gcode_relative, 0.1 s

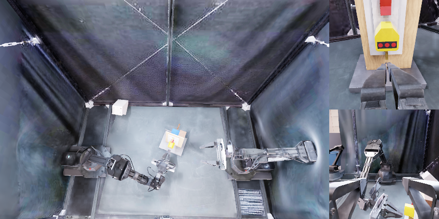R -7 -174 314, -2 100 4, 100 2 1, 58. L 60 -10 77, 93 -36 -3, -36 -93 1, 0. Camera -219 18 1251, 44 0 -90, 2 -100 1

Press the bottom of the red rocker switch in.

T1 G91 G1 X0.0 Y0.0 Z0.0 A0.0 B0.0 C0.0 S58.6
T2 G91 G1 X-3.0 Y0.9 Z4.3 A1.2 B3.7 C0.0 S0.0
